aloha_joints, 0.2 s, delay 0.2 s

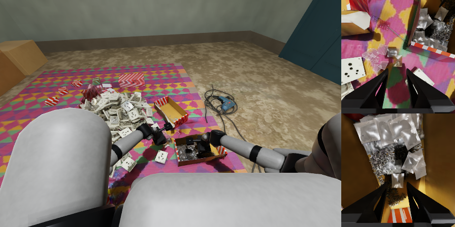R joints -15 33 -49 -89 -33 33 -56, 434 -123 47, 0 14 -99, 100 -2 0, 45. L joints -11 34 -37 -93 -6 38 -39, 486 112 83, 20 -39 -90, -89 -46 0, 42. Torso joints 36. Base. Camera 65 59 765, 70 1 -72, 0 -100 -1
[-0.191, 0.587, -0.648, -1.619, -0.110, 0.655, -0.672, 0.47, -0.255, 0.572, -0.856, -1.556, -0.584, 0.580, -0.969, 0.50, 0.036, 0.000, 0.000, 0.000]

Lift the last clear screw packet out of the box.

[-0.191, 0.587, -0.648, -1.619, -0.110, 0.655, -0.672, 0.48, -0.246, 0.552, -0.842, -1.508, -0.596, 0.551, -0.962, 0.50, 0.036, 0.000, 0.000, 0.000]
